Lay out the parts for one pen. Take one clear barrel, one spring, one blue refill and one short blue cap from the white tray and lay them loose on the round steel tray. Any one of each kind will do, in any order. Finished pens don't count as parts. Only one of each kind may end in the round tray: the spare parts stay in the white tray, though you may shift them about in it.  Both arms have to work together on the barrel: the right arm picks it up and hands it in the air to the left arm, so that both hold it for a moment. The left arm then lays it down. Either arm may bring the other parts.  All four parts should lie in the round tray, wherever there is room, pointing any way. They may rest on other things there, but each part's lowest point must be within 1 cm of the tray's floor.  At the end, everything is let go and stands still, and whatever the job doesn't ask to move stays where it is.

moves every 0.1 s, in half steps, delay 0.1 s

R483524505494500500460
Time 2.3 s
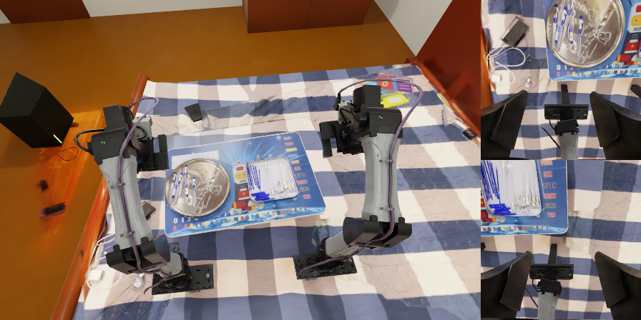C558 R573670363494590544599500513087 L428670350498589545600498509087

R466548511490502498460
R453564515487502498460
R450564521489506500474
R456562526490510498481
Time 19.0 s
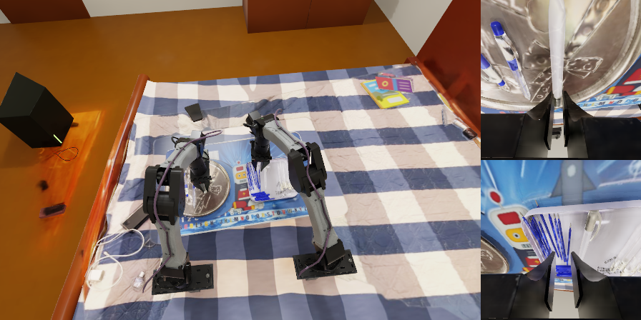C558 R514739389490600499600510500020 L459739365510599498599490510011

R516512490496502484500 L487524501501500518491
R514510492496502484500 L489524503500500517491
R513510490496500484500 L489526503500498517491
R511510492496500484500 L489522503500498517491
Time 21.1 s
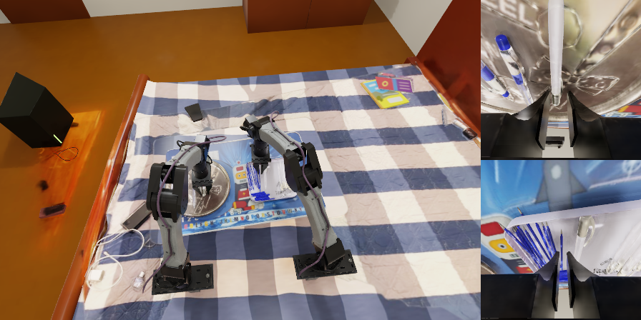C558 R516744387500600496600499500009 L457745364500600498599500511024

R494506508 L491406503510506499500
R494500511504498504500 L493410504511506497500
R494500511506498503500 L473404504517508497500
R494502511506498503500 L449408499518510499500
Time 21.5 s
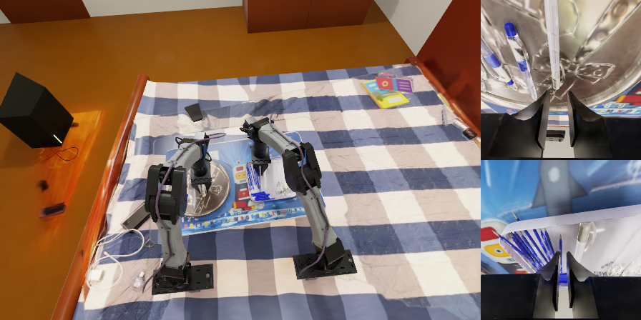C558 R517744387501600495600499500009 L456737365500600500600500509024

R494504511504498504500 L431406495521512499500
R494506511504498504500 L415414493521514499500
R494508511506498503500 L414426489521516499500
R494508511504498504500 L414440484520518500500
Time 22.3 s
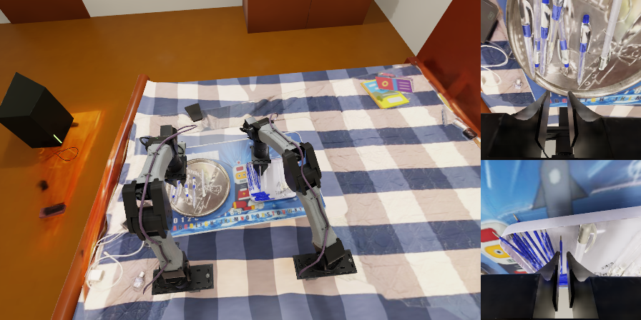C558 R516745387500600496600500499009 L433724364500599513600500503024

R496506507 L442452492521516496500
R497506503 L456456495520516497500
R499504499 L467462498520518497500
R501504496 L469462500520516497500
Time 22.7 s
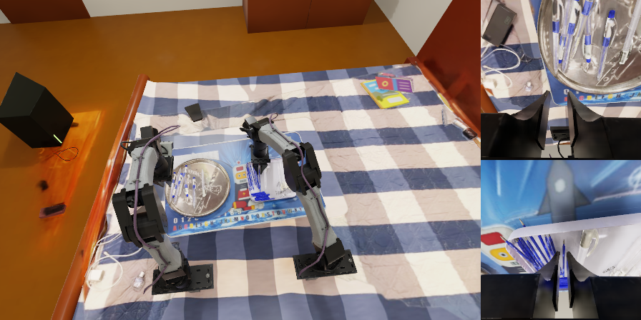C558 R516745389499600498600501500009 L424720362501598518600499499024

R501502496 L469460500520512497500
R501502496 L473462501518512499500
R503502497 L482462504517512497500
R503502497 L486462506518510499500
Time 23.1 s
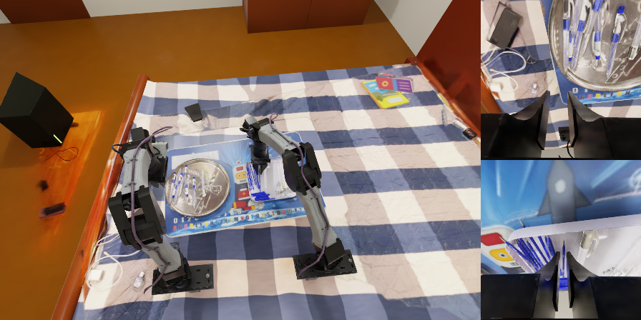C558 R516745389499600498600501500008 L419719361502598520600499497024

L484460507518510499500
L483458508518508499500
L483456508520508500500
L489456511520506500500
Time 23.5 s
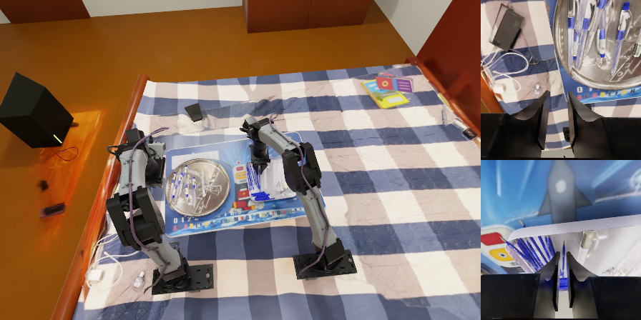C558 R516745389499600498600501500008 L416719360503598521600498495024

L494456511520506500500
L497458514518506499500
L497458514517506500500
L497460514517504500500
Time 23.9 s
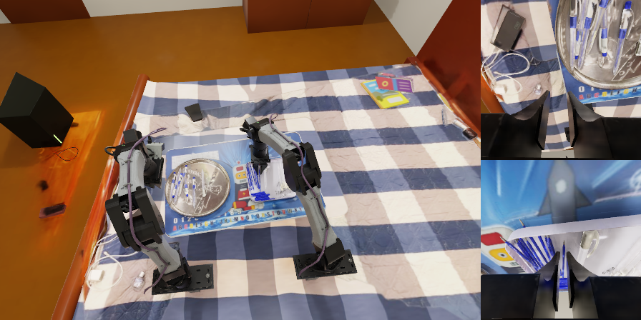C558 R516745389499600498600501500008 L416719360503598522600498494024

L498460513517504500500
L497462511516504502500
L498472510511504500500
L500488506
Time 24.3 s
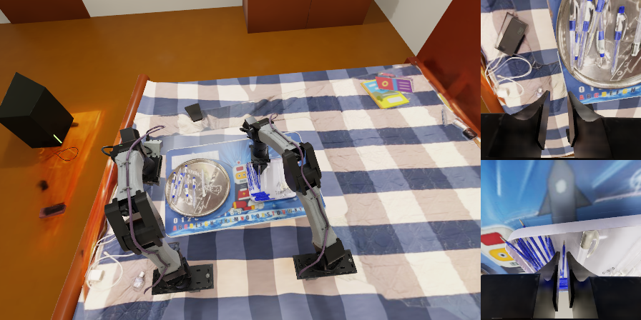C558 R516745389499600498600501500008 L415713362503596529600499492024

hold
L500506497
L500506497
L500506497
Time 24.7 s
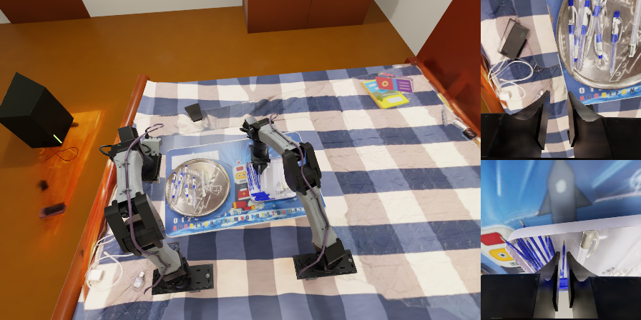C558 R516745389499600498600501500008 L415713362504595530600499492024

L500506497
L500506497
L500506497
L500506497
L500506497
R501502496 L500506497
L500506497
L500506497
L500506497
L500506497
L501506499
L501506499
L501506499
R503502497500502500492 L501506499
R503502497500502500492 L501506499
L501504499
L501504499
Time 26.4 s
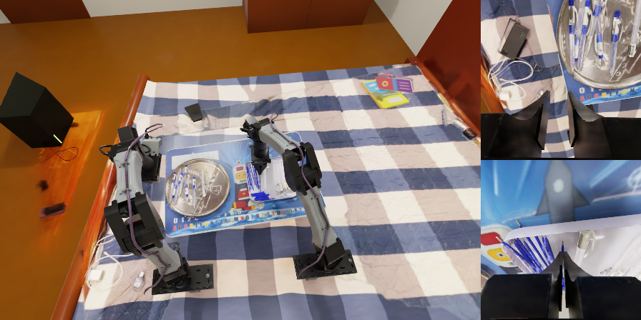C558 R516745388499600498600501501001 L415713362504595530600499492024

L501504499
hold
hold
hold
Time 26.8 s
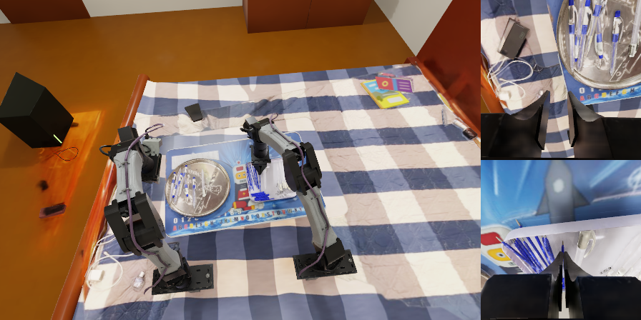C558 R516745388499600498600501501001 L415713362504596529600498492024

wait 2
R499474499
R499448499
R489424494
R480404491
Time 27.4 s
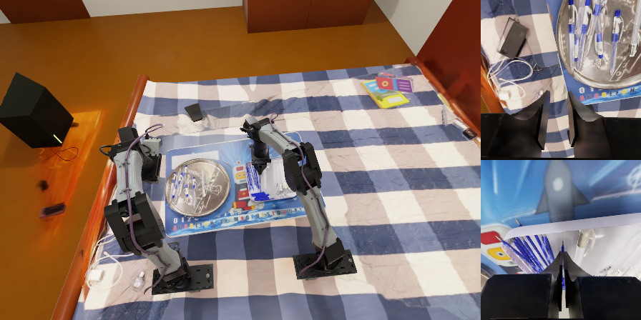C558 R516743389499600497600501501001 L415713362504596529600498492024

R483420489
R490446482
R497466480494504497500
R500468489
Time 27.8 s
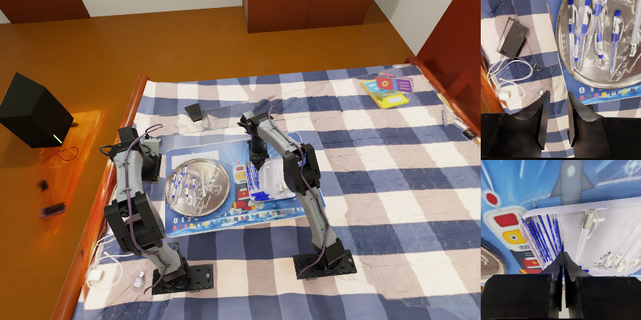C558 R514737388499600498600501502001 L415713362504596529600498492024

R499468493
R496472496
R497476497
R497482497
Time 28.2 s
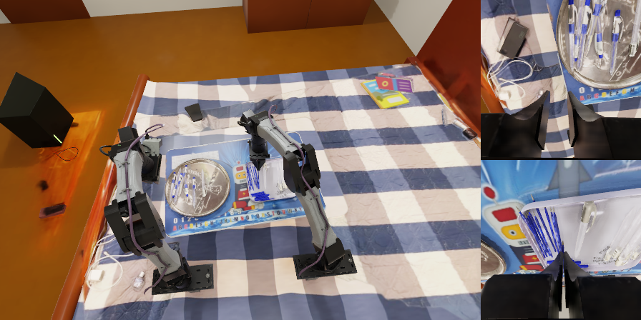C558 R514735388500600497600500501001 L415713362504596529600498492024

R497488497
R499494499
R499494501
R500494503
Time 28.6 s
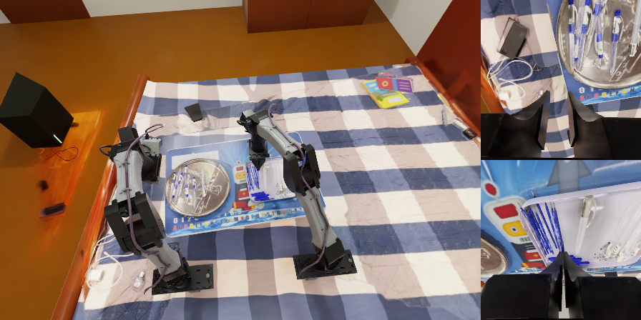C558 R514734387500600496600500500001 L415713362504596529600498492024

R499494504
R499496504
R500496503
R500496503
R500496503
R500496503
R500496503
R499496501
R500496503
R499496501
R499496501
R500496503
R499496501
R469496497504502510500
R439494492505506517500
R415496488505508523500
R398500485504510527500
R396504485503512528500
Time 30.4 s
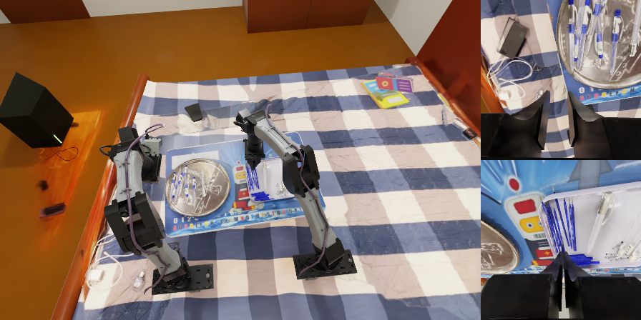C558 R504732386492600500600508499001 L415713362504596529600498492024

R400506486503512528500
R401504488504514530500
R398502490505514531500
R397498492504514533500
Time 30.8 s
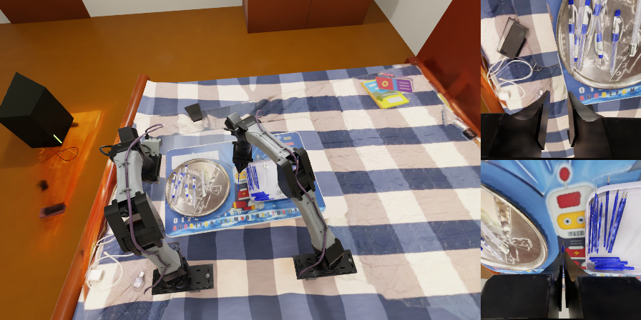C558 R491733382481598502598519495001 L415713362504596529600498492024

R394500495505514534500
R395506496505514534500
R402510495504514530500
R422506501503512525500
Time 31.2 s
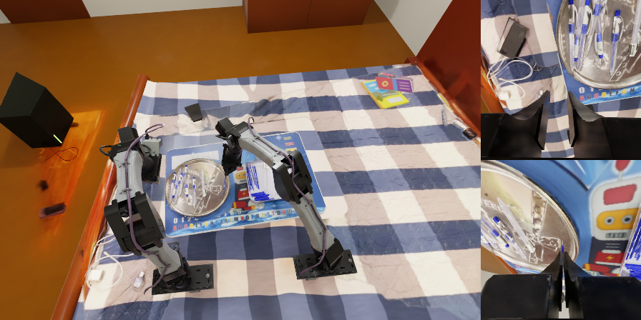C558 R477734380470595505595531491001 L415713362504596529600498492024

R443518505504510521500
R463534508503508517500
R474542505501506513500
R473534510503504514500
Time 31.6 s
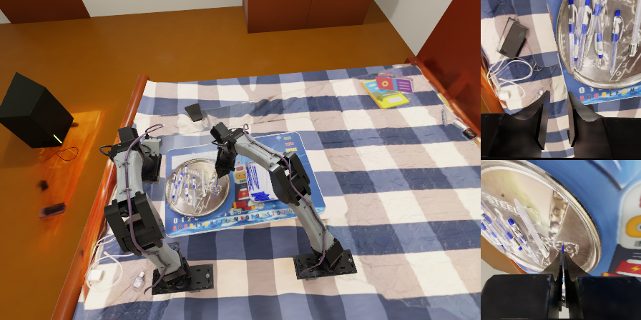C558 R472737379465593507593536488001 L415713362504596529600498492024

R472526511503504514500
R474524508503502514500
R477524505503502511500
R479526501501502510500
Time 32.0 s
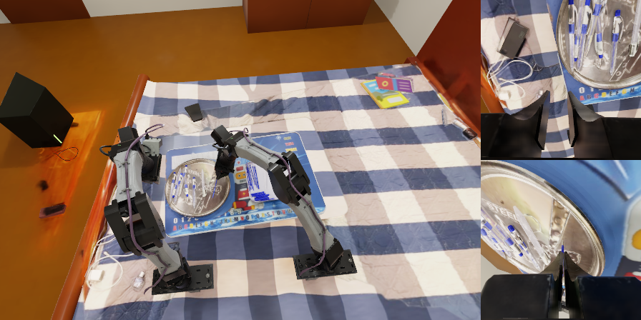C558 R471740380462592509591539488001 L415713362504596529600498492024

R477524503501502510500
R477522503501502510500
R482518501500500508500
R484516501499500507500
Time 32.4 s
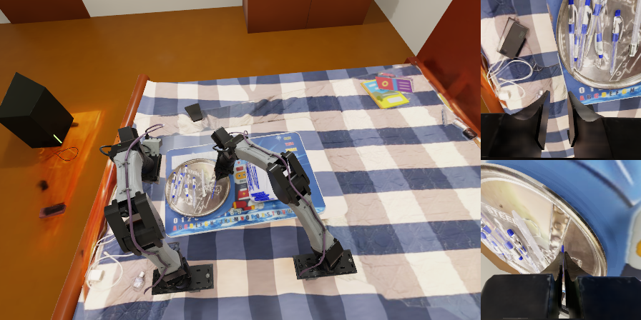C558 R470742380460591510590541487001 L415713362504596529600498492024

R486514500
R487516498
R487516501
R487516501
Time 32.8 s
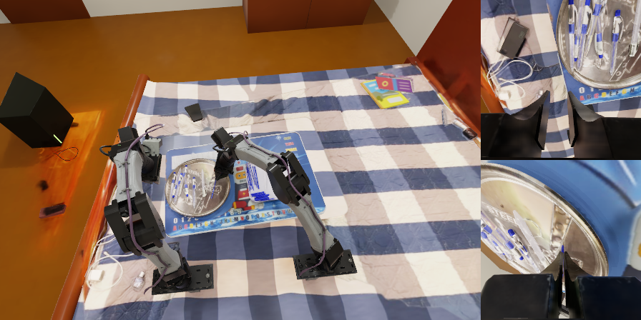C558 R469742380459591510590542487001 L415713362504596529600498492024

R490516498
R494518497
R499518496
R501518496
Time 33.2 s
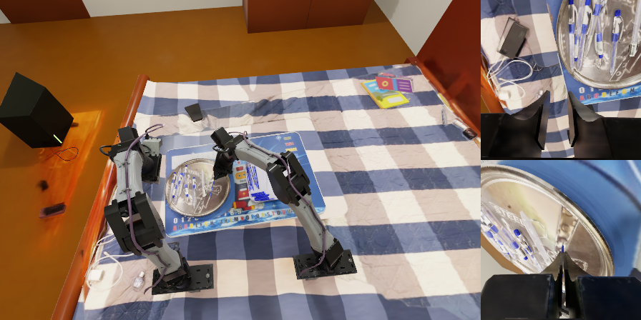C558 R468742381457589510589544487001 L415713362504596529600498492024

R501516496
R503518497
R504516496
R504516496
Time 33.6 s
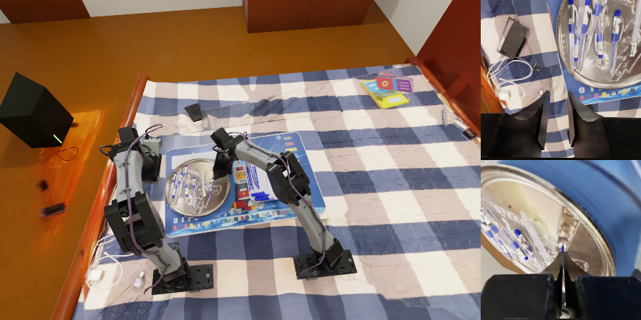C558 R468742381457590510589544487001 L415713362504596529600498492024

R503510497
R500504500
hold
hold
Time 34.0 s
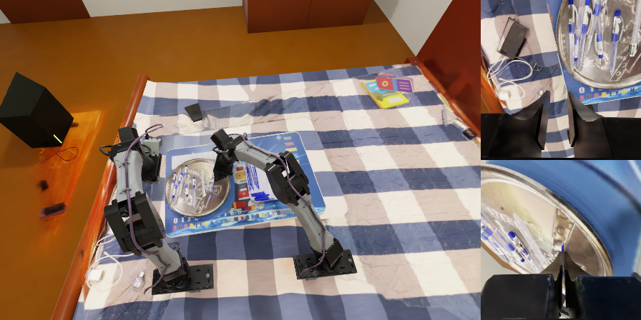C558 R468744380458590509589543487001 L415713362504596529600498492024

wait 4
R500496503
hold
hold
R500496503503500500515
R500496503501500499515
R500498503501500499512
hold
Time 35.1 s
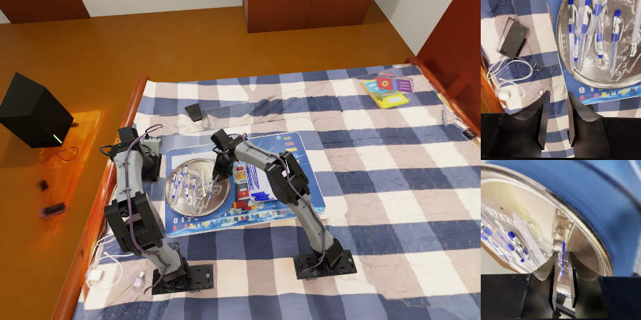C558 R468744380457590509589544487014 L415713362504596529600498492024

hold
hold
R506474497501490496500
R510444496504480493500
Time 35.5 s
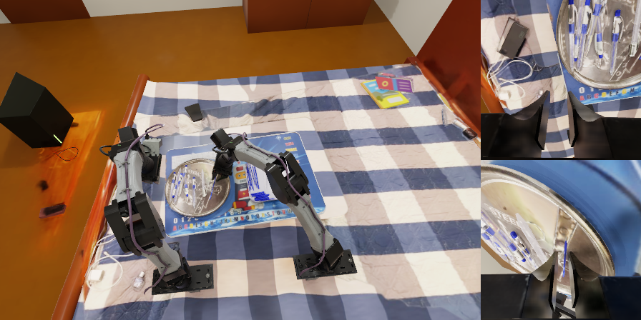C558 R467743380457590509589543487014 L415713362504596529600498492024

R524436490507464490500
R541446482509452489500
R564474468506446483500
R577484464504442482500
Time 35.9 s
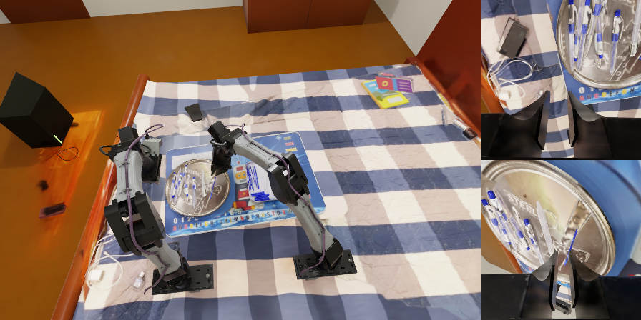C558 R469735380459591507591541506014 L415713362504596529600498492024

R577482467506440486500
R579476473509440489500
R581472474509440492500
R582466473509440492500
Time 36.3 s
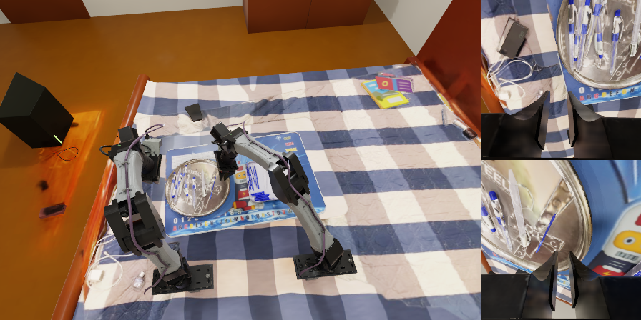C558 R478738376467594498590532531014 L415713362504596529600498492024

R579456473511440494500
R578452474513440496500
R579454475513440493500
R579458478513440493500
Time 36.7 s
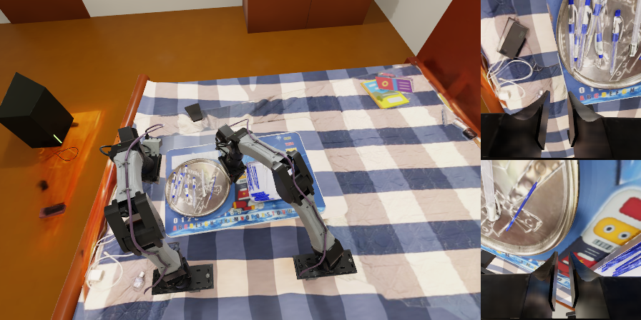C558 R488737372472596493578527556014 L415713362504596529600498492024

R584464480514440492500
R588466478513440490500
R589464480514442489500
R586464483514442489500
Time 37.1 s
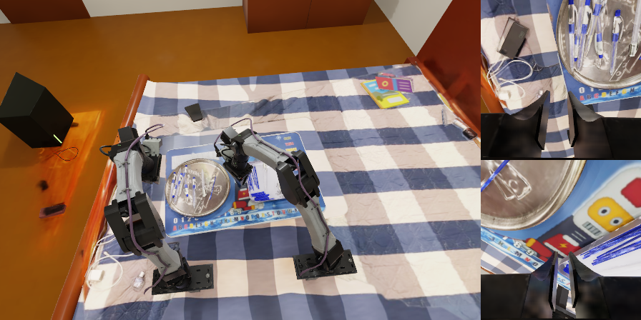C558 R497737369479597490561522577014 L415713362504596529600498492024

R588466481514442489500
R588468481514440489500
R589470483514440489500
R588468484516440487500
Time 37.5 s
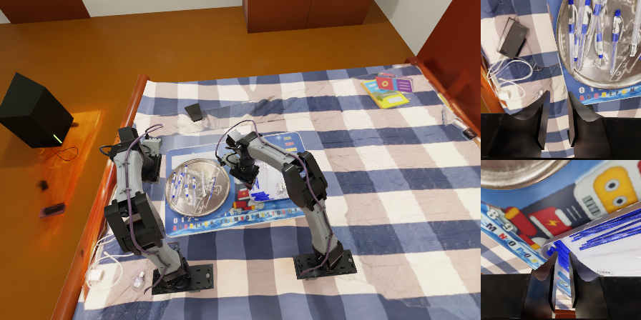C558 R507736366487599489538515591014 L415713362504596529600498492024

R585472487517442489500
R584476488517442489500
R575488494517444492500
R564496499516448493500
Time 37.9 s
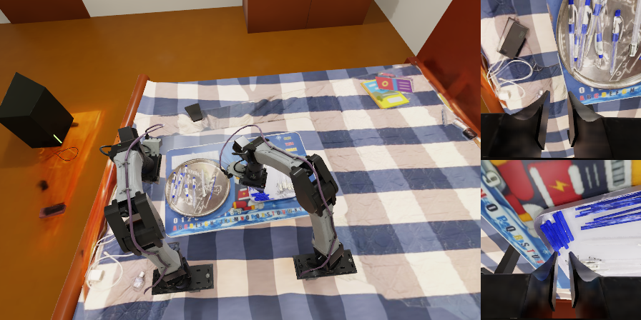C558 R517736361495599490513511599014 L415713362504596529600498492024

R549498505516456496500
R534500509514466497500
R524500510514472497500
R517498511513478499500
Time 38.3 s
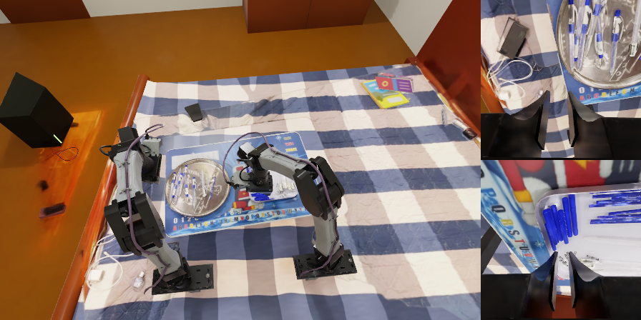C558 R522739361500600492495508600014 L415713362504596529600498492024

R517498509511482500500
R517498506511484500500
R517500503510484499500
R514498503510484499500
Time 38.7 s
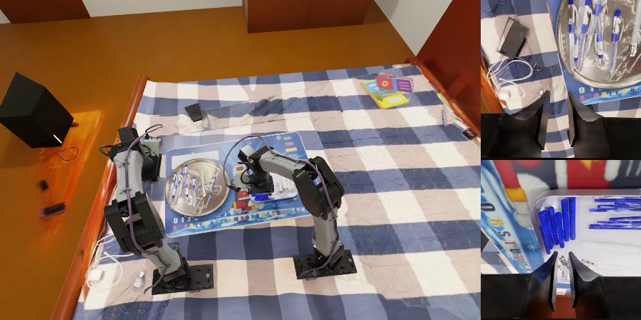C558 R523742361501600494488506599014 L415713362504596529600498492024

R513492504508488500500
R511488503507492501500
R511486500506494500500
R511486497506496500500
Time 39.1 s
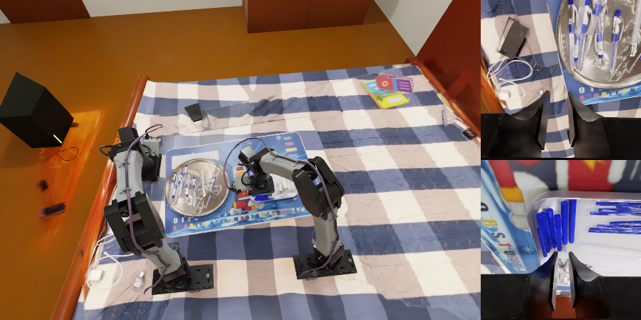C558 R523743362501600496485505599014 L415713362504596529600498492024

R513486496504496499500
R514486494504496499500
R511484497
R506484500
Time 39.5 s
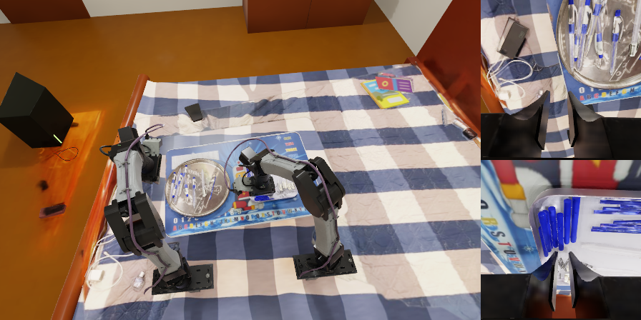C558 R524743362502600496484504599014 L415713362504596529600498492024

R504490501
R504498499
R504502496
R503502497
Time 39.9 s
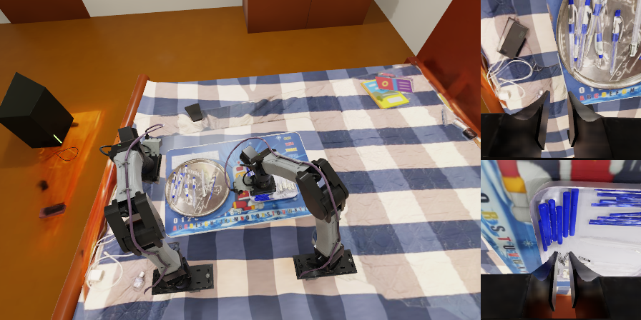C558 R525741362501600498483502598014 L415713362504596529600498492024

R503502497
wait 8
R501510496
R503516494
R501516496
R496518501
R490518507
R490518510
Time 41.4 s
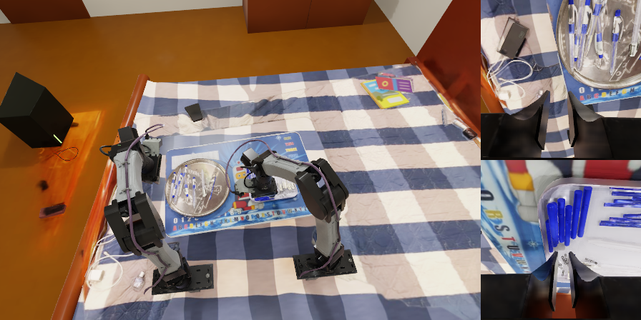C558 R526743360503600496483504598014 L415713362504596529600498492024

R484514510
R483514508
R479514507
R477514505
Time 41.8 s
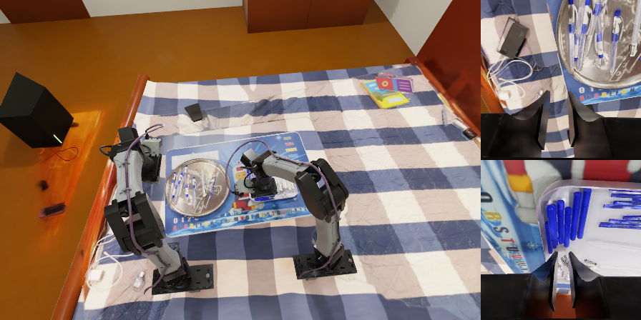C558 R526743360502600497482504598014 L415713362504596529600498492024

R480514508
R482514510
R486514511
R486514511
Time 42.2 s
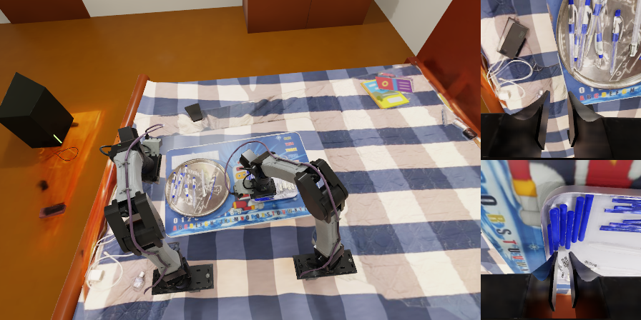C558 R525743360502600497481504598014 L415713362504596529600498492024

R486514511
R486512511
R487506510
R489500508
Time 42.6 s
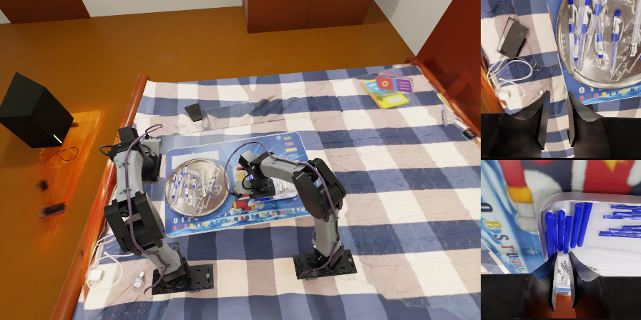C558 R524745361502600497483504598014 L415713362504596529600498492024

R494498506
hold
hold
hold
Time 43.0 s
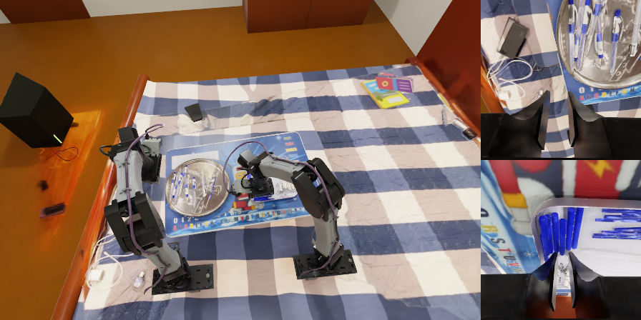C558 R523745361501600498483502599014 L415713362504596529600498492024

hold
R501500499500500500486
R501502499500500500486
R501502499500500500494
R501502499500500500495
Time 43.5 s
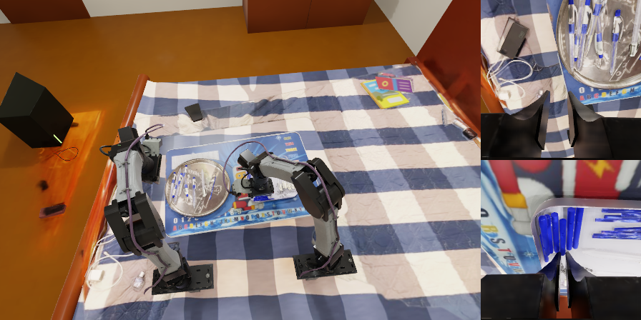C558 R523745362501600498483502599006 L415713362504596529600498492024

R501474499500500500495
R501448499499500499495
R492426497
R484412496
R493432487
R504454482
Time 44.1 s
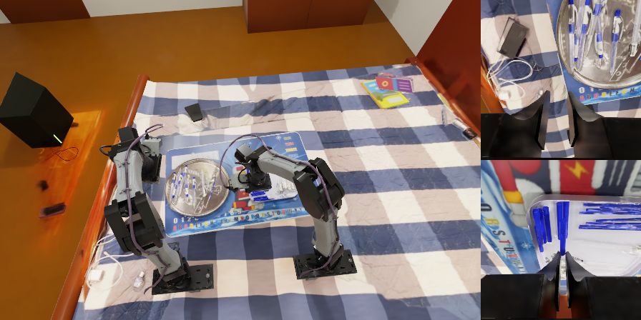C558 R519737364500600500482500598006 L415713362504596529600498492024

R516472479494502497495
R514474483
R510474487
R510474490
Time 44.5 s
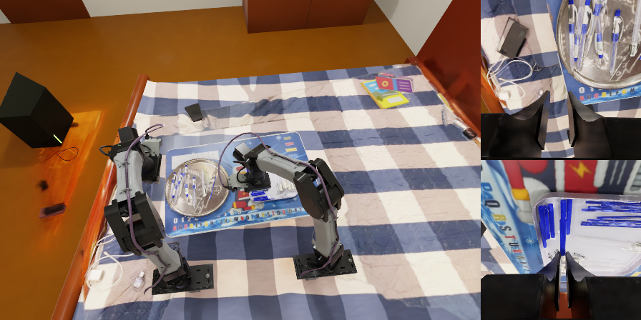C558 R520736362502600497483503598006 L415713362504596529600498492024

R507476493
R504480496
R501490499
hold
